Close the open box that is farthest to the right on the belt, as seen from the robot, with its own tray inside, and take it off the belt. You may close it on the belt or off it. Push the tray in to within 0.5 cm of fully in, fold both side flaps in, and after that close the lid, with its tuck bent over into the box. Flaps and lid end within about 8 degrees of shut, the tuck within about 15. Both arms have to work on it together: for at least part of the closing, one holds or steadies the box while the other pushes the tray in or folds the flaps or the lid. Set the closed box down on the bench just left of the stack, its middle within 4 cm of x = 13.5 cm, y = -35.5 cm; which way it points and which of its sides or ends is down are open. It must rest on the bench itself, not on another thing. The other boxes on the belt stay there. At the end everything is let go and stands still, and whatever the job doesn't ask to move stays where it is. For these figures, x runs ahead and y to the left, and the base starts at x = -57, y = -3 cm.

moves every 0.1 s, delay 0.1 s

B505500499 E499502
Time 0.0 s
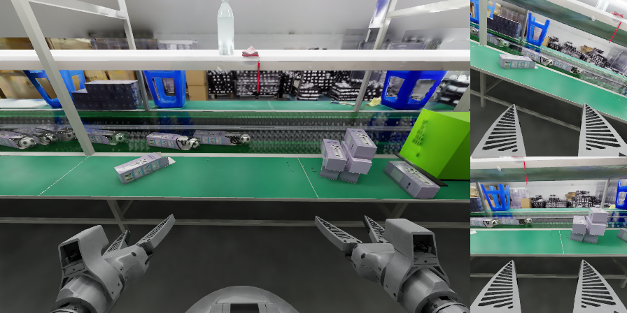C531 R569603337497534594600501502118e551564173 L441607335500537593594468513119e457564172 E500530

B510500499
B515499498
B519499498
B520499498
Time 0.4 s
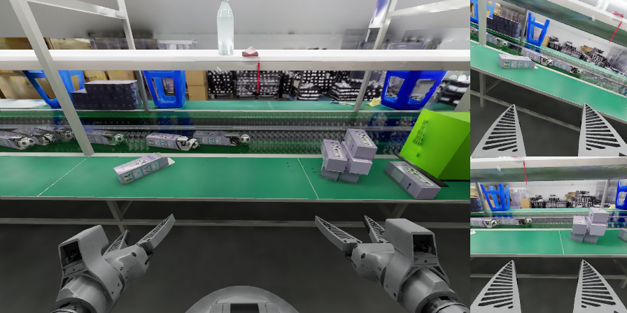C531 R569603338498534594600501502118e551564174 L441607336500537593594468513119e457564173 E500530

B521498498
B521498498
B521498498
B522497498
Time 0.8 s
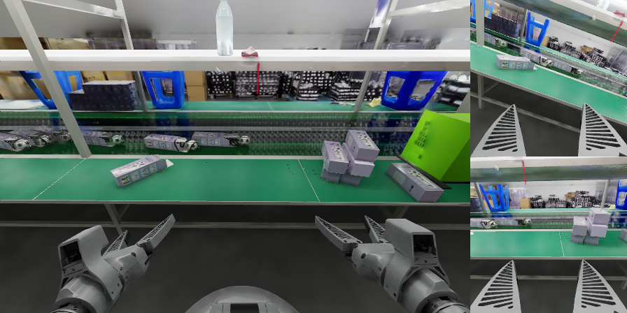C531 R573607339498534594600501502118e555568175 L445611337500537593594468513119e462568174 E500530

B522497498
B522497498
B522497498
B522497498
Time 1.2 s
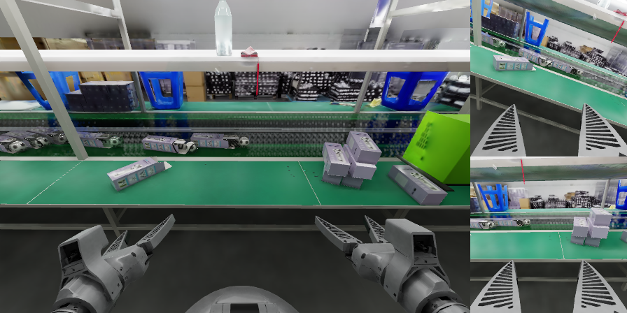C532 R572602339497534594600501503118e555564175 L444607336500537593594468513119e462564173 E500530

B521497498
B521497498
B521497498
B521497498
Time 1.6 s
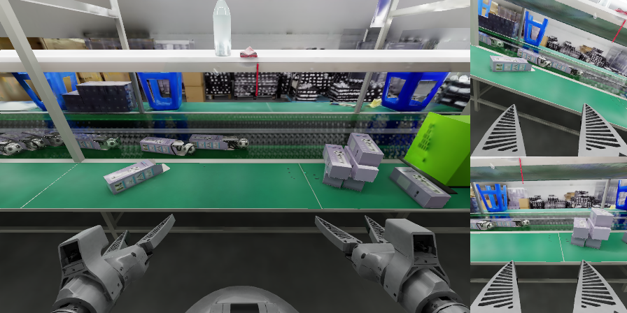C531 R569603336497534594600501502118e551564172 L441607334500537593594468513119e458564171 E500530

B522497498
B522497498
B522497498
B522497498
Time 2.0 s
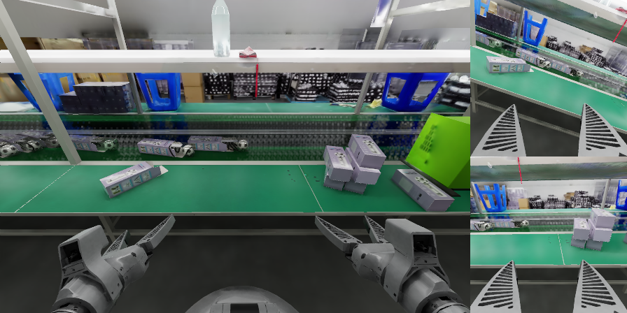C531 R570600339497534594600501502118e552562175 L442604337500537593594468513119e459562174 E500530

B521497498
B521497499
B521497498
B521497498
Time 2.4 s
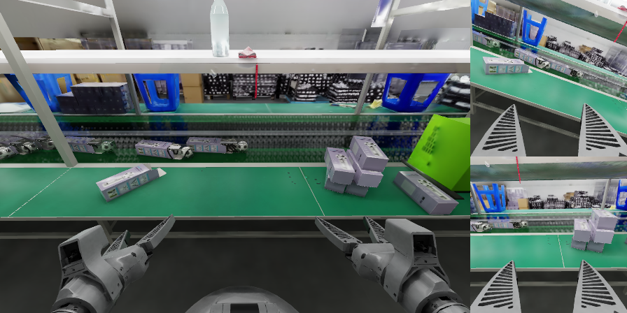C531 R573601339497534594600501503118e556563175 L445606336499537593594468513119e463563173 E500530

B522497498
B522497498
B522497498
B522497498
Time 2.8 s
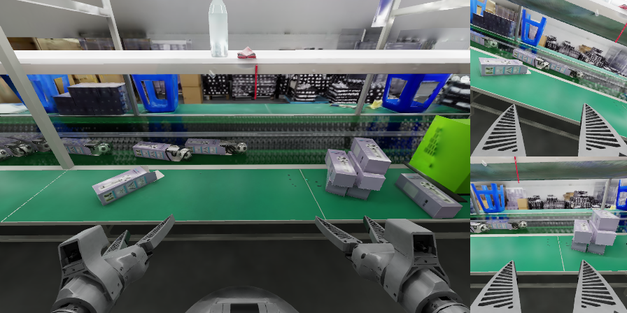C531 R570602340497534594600501503118e554563176 L443606337499537593594468514119e460564174 E500530

B521497498
B521497498
B521497498
B521497498
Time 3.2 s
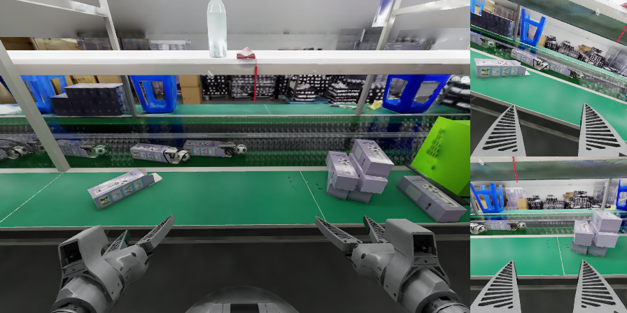C531 R572601339497534594600501503118e555562175 L445605337500537593594468513119e462562174 E500530

B522497498
B522497498
B522497498
B522497498
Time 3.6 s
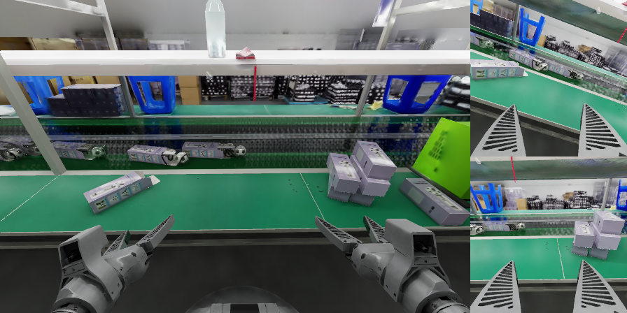C531 R570601339498534594600501502118e551562175 L443605338501537593594468512119e458562175 E500530

B521497498
B521497499
B521497499
B521497498
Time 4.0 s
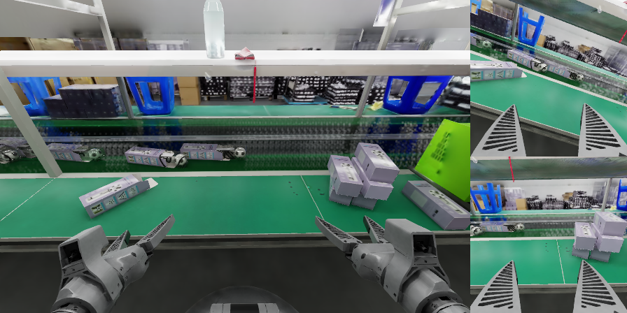C531 R571601339498534594600501502118e553562175 L444605337500537593594468513119e460562174 E500530

B522497498
B522497498
B522497498
B522497498
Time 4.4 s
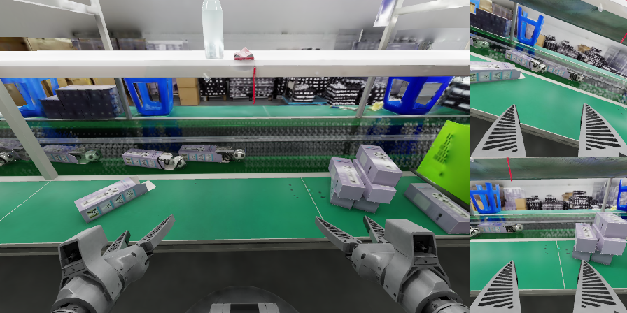C531 R568599336497534594600501503118e551560172 L441603333500537593594468513119e458560170 E500530

B521497498
B521497498
B521497498
B521497498
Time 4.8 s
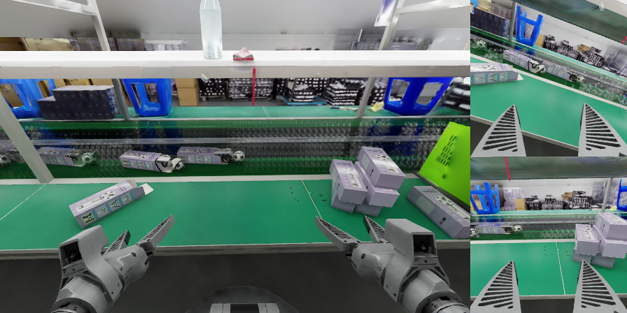C531 R573600338498534594600501502118e555562174 L446605337500537593594468513119e461562173 E500530

B522497498
B522497498
B522497498
B522497498
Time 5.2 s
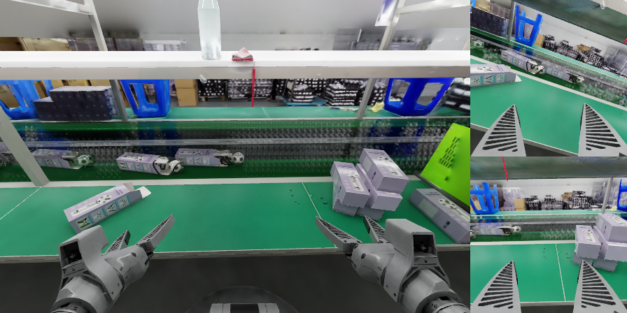C532 R570602340497534594600501502118e552564176 L443607338500537593594468513119e459564175 E500530

B522497498
B521497498
B521497498
B521497498
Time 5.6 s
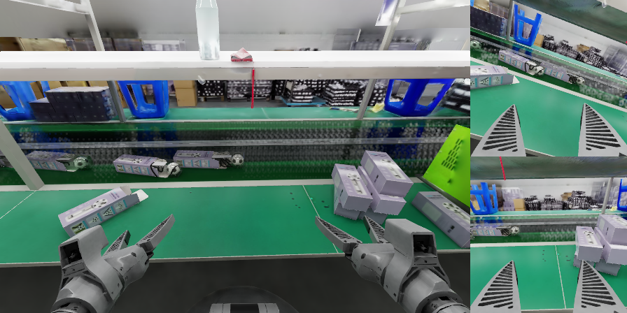C532 R568605338497534594600501502118e551566174 L441609335500537593594468513119e458566172 E500530

B521497498
B522497498
B522497498
B522497498
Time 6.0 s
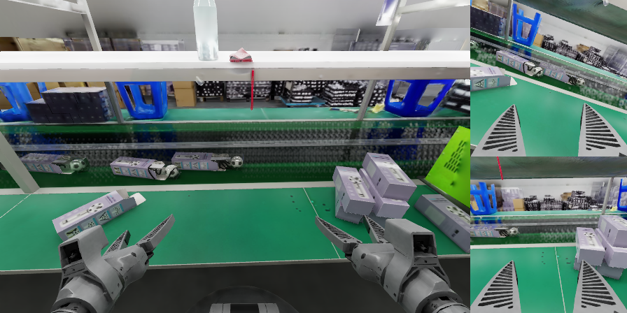C531 R574602336498534594600501502118e555564172 L446606334500537593594468512119e462564171 E500530

B522497498
B522497498
B521497498
B521497498
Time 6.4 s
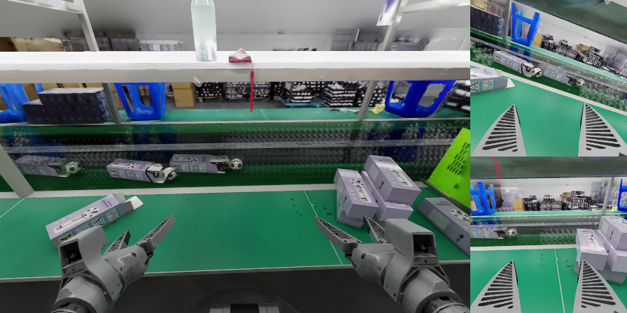C531 R570603338497534594600501502118e552564174 L443607336500537593594468513119e459565173 E500530

B521497498
B521497499
B522497499
B522497498
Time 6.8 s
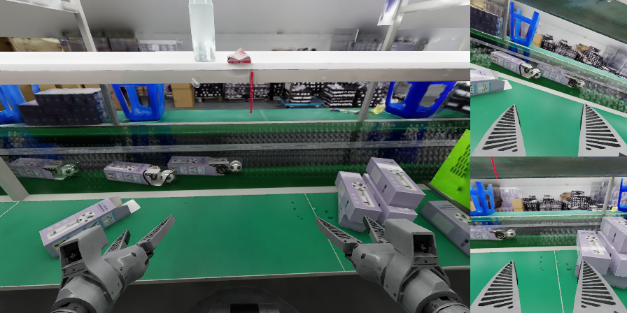C530 R570601339497534594600501503118e553563175 L443606336500537593594468513119e460563173 E500530

B522497498
B522497498
B522497498
B522497498
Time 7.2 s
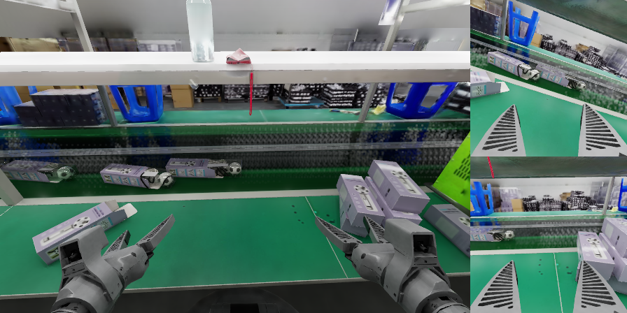C532 R570597340498534594600501502118e552558176 L443601338500537593594468513119e459558175 E500530

B522497498
B521497498
B521497498
B521497498
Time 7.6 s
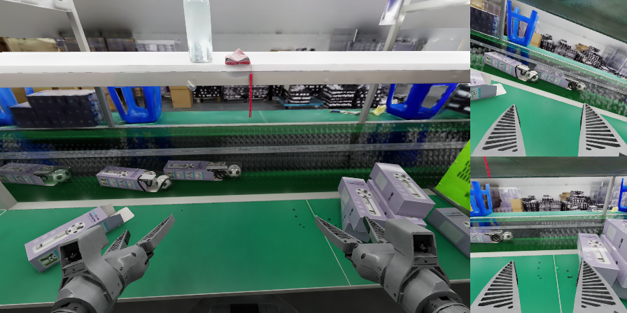C531 R570601338497534594600501502118e552563174 L442606336500537593594468513119e459563172 E500530

B521497498
B522497498
B522497498
B522497498
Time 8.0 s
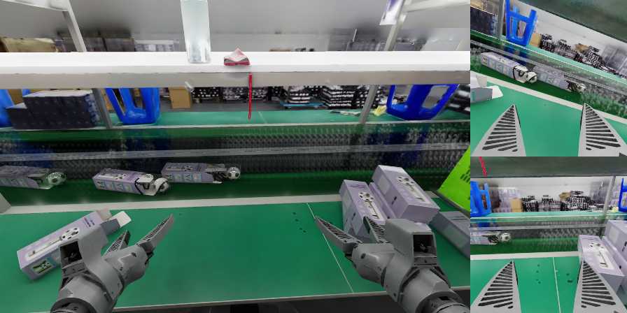C532 R575607337497534594600501503118e558568173 L448611334500537593594468513119e465568171 E500530

B522497498
B521497498
B521497498
B521497498
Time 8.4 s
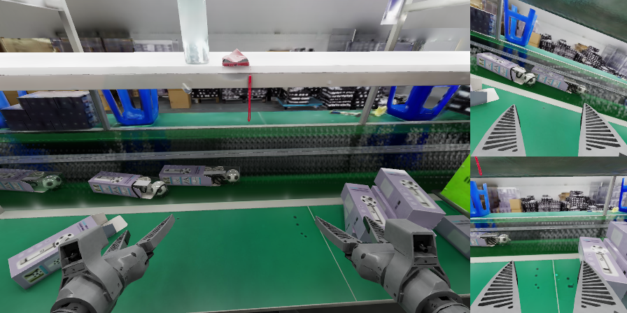C531 R571601337498534594600501502118e553563173 L444606335500537593594468513119e460563172 E500530

B522497498
B522497498
B522497498
B517497499
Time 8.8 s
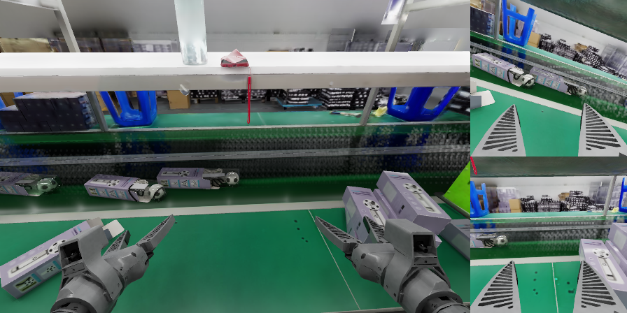C532 R571603339496534594600501504118e556564175 L444607335498537593594468515119e463564172 E500530

B512498499
B507498499
hold
hold
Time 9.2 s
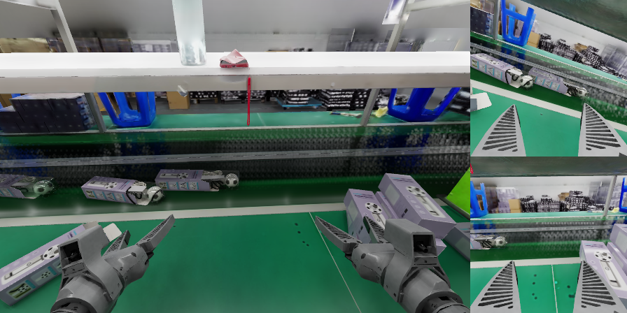C531 R571601337498534594600501501118e552563173 L444605336501537593594468512119e459563173 E500530

hold
hold
R499500512500499500460 L499500512499502503500
R498501523500499500460 L499501523499504505500
R495499533500498500460 L499498534499506507500e460549534
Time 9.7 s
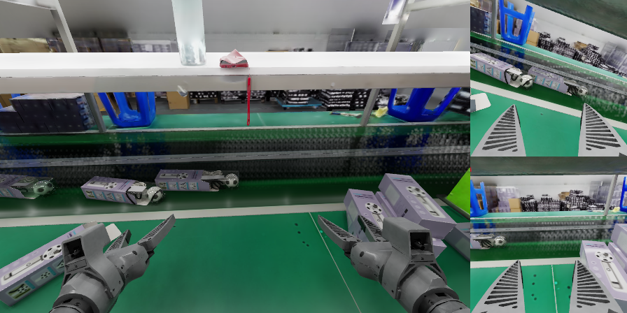C531 R571602339498535594600501502086e553567176 L444606338502538592595470510119e456567176 E500530

R494498537500497500460 L498497538499507509500e453551544
R494497539500497500460 L501496541499508510500
R493498540500496500460 L500496540499508510500
R492498540500496499474 L499495540499509511500
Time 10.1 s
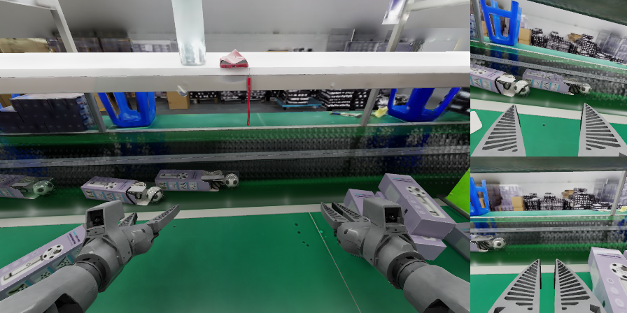C531 R569603352494536593600501505015e557585191 L443607352506542591598482502119e441585192 E500530

R493497534501497499495 L499496534499508510500
R489499533500496500500 L499496532499509511500
R487503534499494500500 L498498532498511514500e448503553
R489499523500496500500 L496497522499507510500e461498536
